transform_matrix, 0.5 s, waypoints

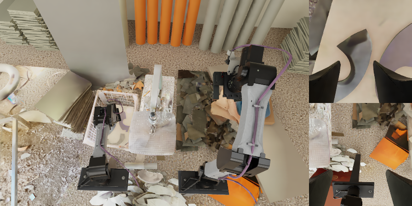R 274 -271 814, 43 2 -90, 0 -100 -2, 87. L 488 330 112, 53 24 -81, 33 -94 -7, 53. Camera -123 7 1436, 50 0 -86, 3 -100 1
right matrix: 0.901 0.003 0.434 0.274 -0.007 -1.000 0.021 -0.271 0.433 -0.022 -0.901 0.814; gripper: 0.087
left matrix: 0.782 0.331 0.528 0.488 0.235 -0.941 0.243 0.330 0.578 -0.066 -0.814 0.112; gripper: 0.053

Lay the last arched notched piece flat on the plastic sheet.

right matrix: 0.901 0.003 0.435 0.274 -0.007 -1.000 0.022 -0.271 0.435 -0.022 -0.900 0.814
left matrix: 0.784 0.331 0.526 0.505 0.237 -0.941 0.240 0.332 0.574 -0.063 -0.816 0.185; gripper: 0.054
